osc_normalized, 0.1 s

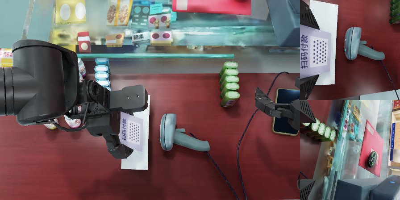R 483 -350 146, 79 21 -58, 26 -97 0, 108. L 355 35 112, -1 -34 -94, -100 0 1, 88. Camera 149 2 868, 37 -3 -93, -1 -100 2

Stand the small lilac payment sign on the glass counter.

[0.000, 0.000, 0.000, 0.000, 0.000, 0.000, -1.00, 0.070, 0.028, 0.060, -0.010, -0.002, 0.042, -0.44]
